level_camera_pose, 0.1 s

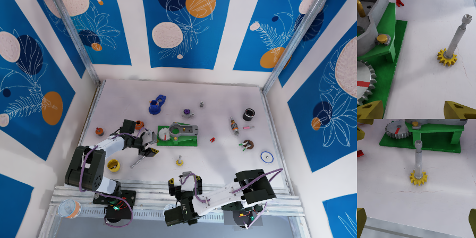R 46 879 236, -14 48 86, 99 2 15, 93. L -94 904 414, 85 53 6, 11 -5 -99, 53. Camera 991, 2 84 55, 100 -3 0
R511720309486548586599502515093 L476726353585553506511495401053

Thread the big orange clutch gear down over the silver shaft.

R512720309486548586599502515093 L467726356576563516532485407059
